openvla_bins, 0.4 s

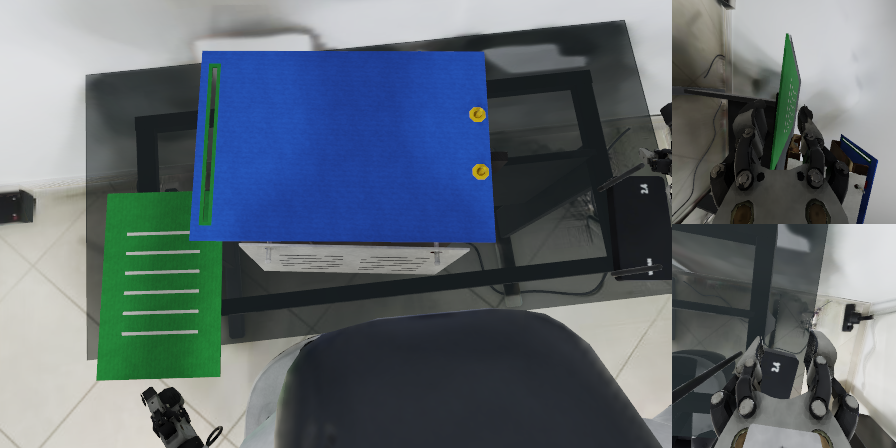R 628 -147 1020, -9 -41 91, 97 -26 -2, 59. L -343 327 993, -61 -68 39, -16 -38 -91, 41. Camera 1056, 0 -20 -98

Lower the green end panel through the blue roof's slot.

126 132 137 128 127 128 127 128 129 127 127 128 128 85
